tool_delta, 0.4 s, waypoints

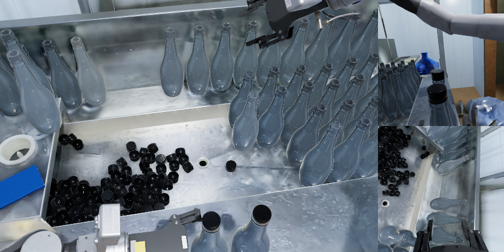R 114 321 506, -73 62 30, -28 -67 69, 48. L 37 527 188, 98 9 16, 15 8 -99, 66. Camera 746, 0 77 64, 100 0 0

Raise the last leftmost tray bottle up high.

R500500500500500500501 L501489451503499500501
